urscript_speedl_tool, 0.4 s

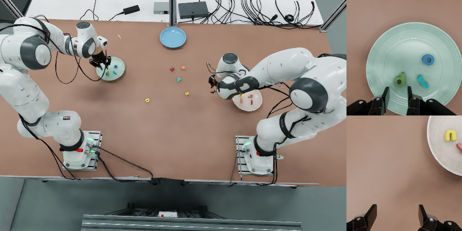R 283 1106 620, 4 100 7, 68 3 -73, 70. L -452 1122 802, 0 100 -1, 98 0 20, 33. Camera 1198, 1 93 38, 100 -1 0

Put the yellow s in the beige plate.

speedl(in_tool([-0.189, -0.188, 0.033, -0.01, -0.02, 0.63]), a=5) # right
rq_move(55) # right
speedl(in_tool([0.000, 0.000, 0.000, 0.00, 0.00, 0.00]), a=5) # left
rq_move(160) # left
